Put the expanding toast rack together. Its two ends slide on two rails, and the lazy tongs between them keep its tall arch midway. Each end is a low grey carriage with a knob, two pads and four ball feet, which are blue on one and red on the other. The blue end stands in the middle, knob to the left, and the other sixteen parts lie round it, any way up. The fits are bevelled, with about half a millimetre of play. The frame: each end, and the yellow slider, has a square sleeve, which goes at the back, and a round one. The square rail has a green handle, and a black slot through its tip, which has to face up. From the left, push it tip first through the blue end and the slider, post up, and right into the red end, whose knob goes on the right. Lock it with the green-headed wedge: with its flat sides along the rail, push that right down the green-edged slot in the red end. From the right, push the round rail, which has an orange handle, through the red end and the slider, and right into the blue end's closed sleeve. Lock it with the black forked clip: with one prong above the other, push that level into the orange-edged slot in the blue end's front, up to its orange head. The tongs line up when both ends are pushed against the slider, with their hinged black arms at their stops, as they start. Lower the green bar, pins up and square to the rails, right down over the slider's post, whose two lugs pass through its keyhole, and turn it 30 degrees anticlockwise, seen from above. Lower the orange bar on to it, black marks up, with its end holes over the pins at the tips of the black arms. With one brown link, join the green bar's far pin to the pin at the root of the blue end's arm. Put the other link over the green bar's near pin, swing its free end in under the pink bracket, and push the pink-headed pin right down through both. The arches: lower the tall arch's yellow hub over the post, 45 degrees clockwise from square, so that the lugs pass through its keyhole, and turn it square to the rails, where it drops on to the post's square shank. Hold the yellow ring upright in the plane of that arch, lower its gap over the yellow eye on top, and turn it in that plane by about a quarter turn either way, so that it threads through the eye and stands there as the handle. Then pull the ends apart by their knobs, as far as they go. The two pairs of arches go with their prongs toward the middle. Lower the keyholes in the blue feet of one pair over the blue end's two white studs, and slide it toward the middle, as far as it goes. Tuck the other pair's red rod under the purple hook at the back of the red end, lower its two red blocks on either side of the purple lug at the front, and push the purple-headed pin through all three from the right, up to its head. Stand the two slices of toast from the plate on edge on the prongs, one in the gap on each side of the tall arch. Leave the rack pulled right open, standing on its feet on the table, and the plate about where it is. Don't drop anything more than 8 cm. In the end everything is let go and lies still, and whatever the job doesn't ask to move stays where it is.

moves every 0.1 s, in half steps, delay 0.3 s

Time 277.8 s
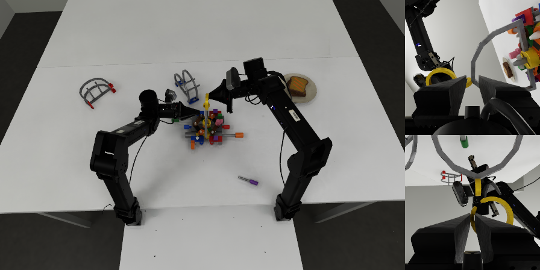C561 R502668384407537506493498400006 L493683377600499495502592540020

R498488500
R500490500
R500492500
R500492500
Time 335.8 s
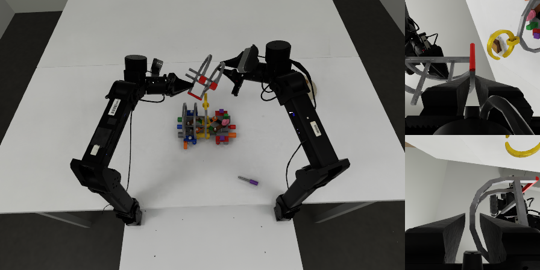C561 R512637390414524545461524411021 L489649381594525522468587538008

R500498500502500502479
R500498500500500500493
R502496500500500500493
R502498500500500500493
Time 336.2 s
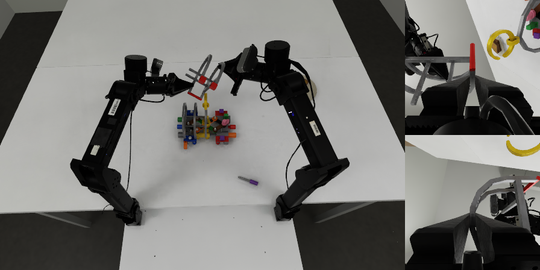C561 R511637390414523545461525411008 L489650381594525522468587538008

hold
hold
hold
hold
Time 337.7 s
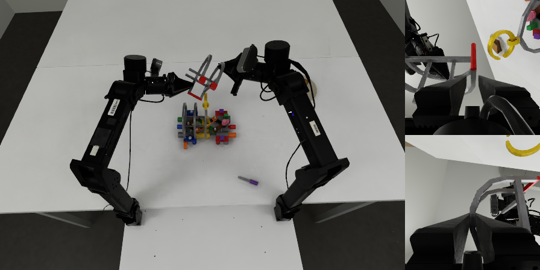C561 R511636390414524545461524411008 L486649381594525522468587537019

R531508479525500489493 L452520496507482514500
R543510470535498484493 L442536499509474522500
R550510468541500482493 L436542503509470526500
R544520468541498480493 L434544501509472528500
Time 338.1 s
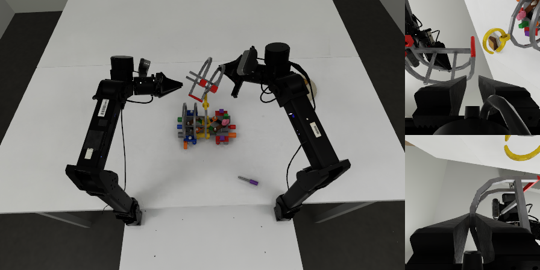C561 R513639388414524545462531413008 L477649379592528528463585537019

R539526470541498478493 L434544497507472528500
R529536475541498478493 L432544491505474528500
R523542479541498478493 L432544489505476528500
R519548485541500478493 L435544485503478530500
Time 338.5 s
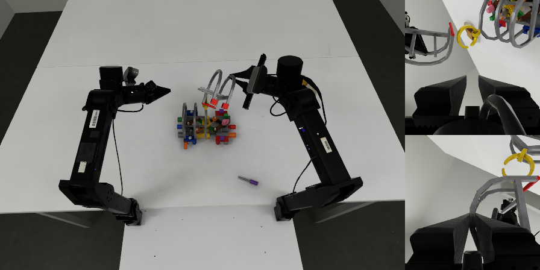C561 R523644381417523551469558425008 L463657379577542548440574531019

R519552489543500480493 L435544483503478530500
R514554491543500480493 L437544479501478528500
R514554491543502478493 L437544477501480528500
R504554506541502480493 L437544473499480530500
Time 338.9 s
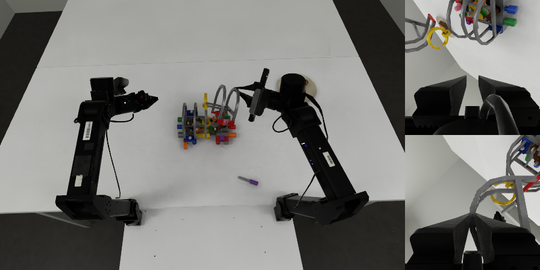C561 R526654378419522555479576439008 L453664376562552558426562524019

R493554522541502482493 L437542471497482530500
R484554533539504484493 L439542469495482528500
R480548533537504484493 L442542467495484528500
R489520521524504491493 L463528478497490518500
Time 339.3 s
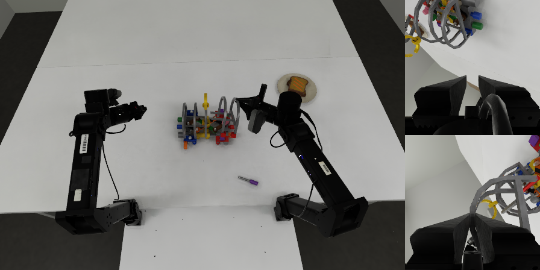C561 R527669379422518560491592461008 L440673370541563565412546511019

R491516514522502493493 L467524478497492516500
R489520512522502493493 L465524476495492516500
R489530512518504491493 L465524476495490518500
R494512510514504495493 L479516483497494512500
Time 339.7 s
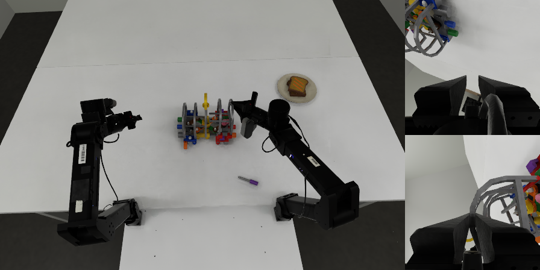C561 R524677383424514563497597475008 L432678365528569567406535504019

R500506506506504498493 L483514485498496510500
R502504502 L483512485496496508500
L483512485496496508500
R500496502 L485512487498496508500
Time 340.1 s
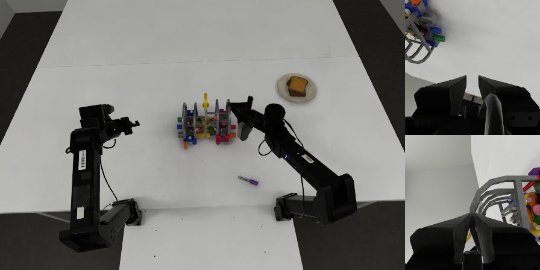C561 R523680384425512565500598482008 L428681362520572566404528499019

R500496502 L487512487498496508500
R500496502 L486510489498496506500
R502496502 L486508489498496506500
L488508489498498506500
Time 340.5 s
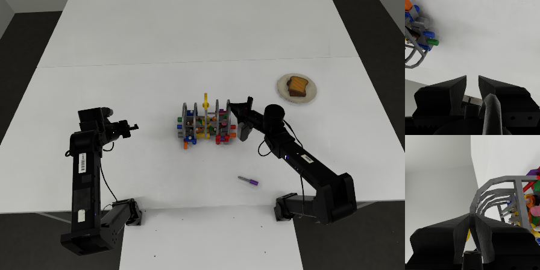C561 R523680384425512565500598482008 L426683360516574566403524497019

L492506492
L496504496
L498502496
L498502498
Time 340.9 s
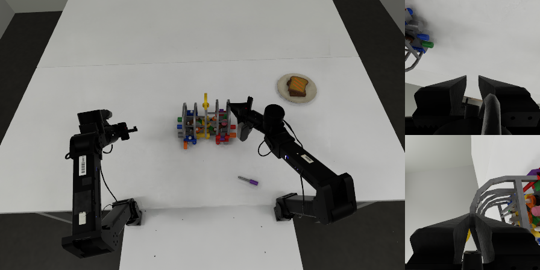C561 R523680384425511565500598483008 L424684359513574566402521495019

L498502498
hold
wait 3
R500510502
R500518502
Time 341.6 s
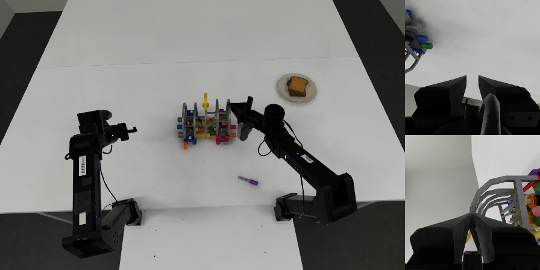C561 R523680384425511565500599483008 L423684359513575565402521495019

R500516502
R500514500
R500514500
R500518500
R500518500
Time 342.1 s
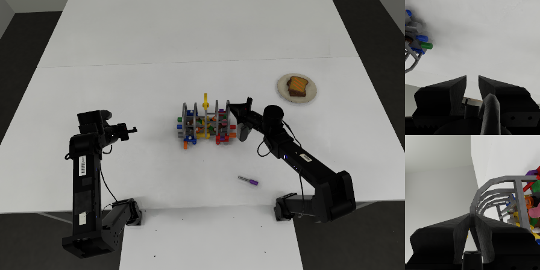C561 R523682384425511565500599483008 L423684359513575565402521495019

R500516500
R500518498
R502512498
R502506500
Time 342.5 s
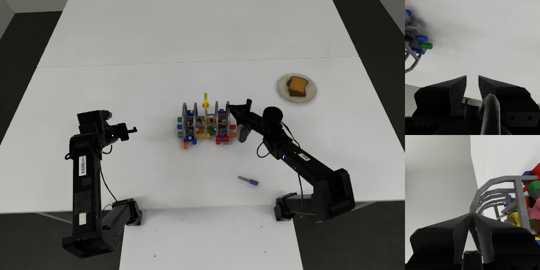C561 R522685385425511565500599483008 L423684359513575565402520495019

R500506500
R500506498
R500506498
R500508498
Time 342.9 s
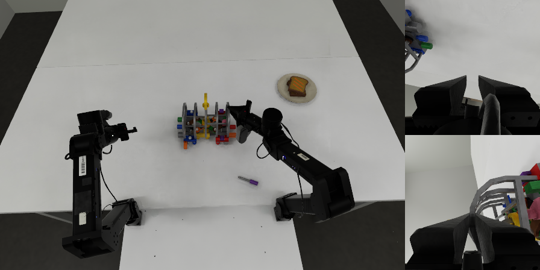C561 R522685384425511565500599483008 L423684359513575565402520495019

R500506500
R500506500
R500506500
R500506500
R500506500
R500506500
R500504500
R500504498
R500504504
R500502510
R499502514
R501500514
R501500514
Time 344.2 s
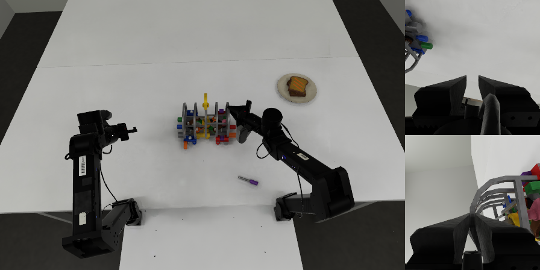C561 R522685385424510565500599484008 L423684359513575565402520495019

R501498514
R502498508
R502500504
hold
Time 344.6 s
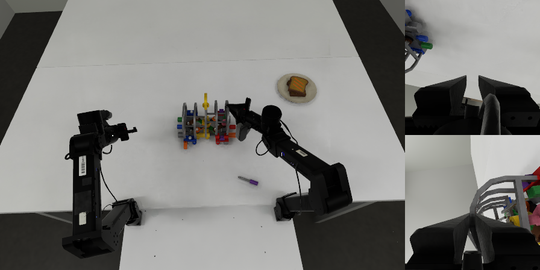C561 R522685387424511564500599483008 L423684359513575565402520495019

R502498502
hold
R502500502
R502498502
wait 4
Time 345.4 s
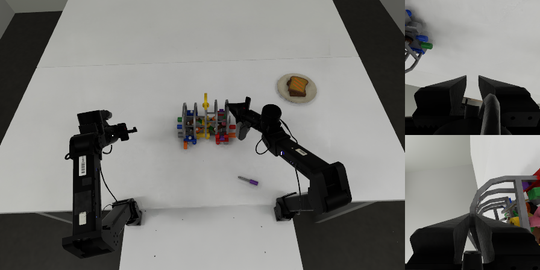C561 R522685388424511564500598483008 L423684359513575565402520495019

R502500498504500500493
R502502494508502500493
R502502492510502500493
R502502492510502498493
R502504490512504499493
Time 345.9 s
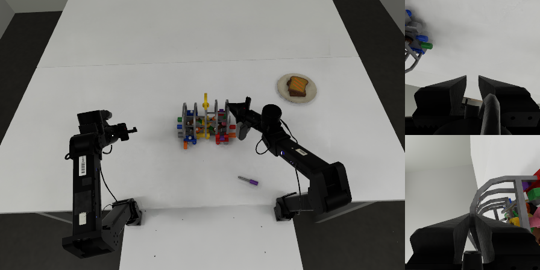C561 R522685387424510564500599484008 L423684359513575565402520495019

R501504488514502499493
R502506490516504499493
R503506488516502499493
R502504494512502499493
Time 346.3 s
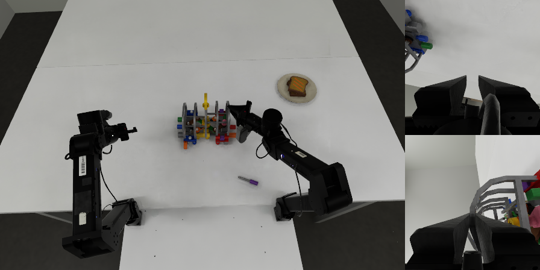C561 R523686385424506565500600491008 L423684359513575565402520495019

R500504492510502500493
R500506490512502501493
R500504492510502500493
R500502496506502498493
